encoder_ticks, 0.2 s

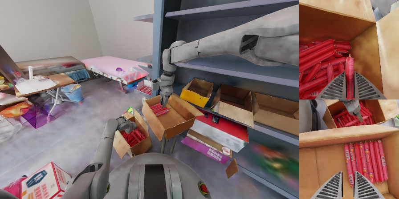R joints 64 -22 -121 -82 39 -34 65, 571 -76 560, 6 4 -100, 97 25 7, 25. L joints 39 -3 -7 -80 -58 50 42, 602 166 233, 50 -14 -85, 51 -75 42, 15. Base. Camera 38 24 987, 81 0 -58, 0 -100 0
2772,1798,673,1112,2489,1666,2788,25,2493,2013,1967,1136,1393,2621,2523,15,0,0,2048

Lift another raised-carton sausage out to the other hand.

2757,1811,654,1132,2460,1706,2797,24,2462,2017,1981,1211,1412,2594,2494,8,0,0,2048
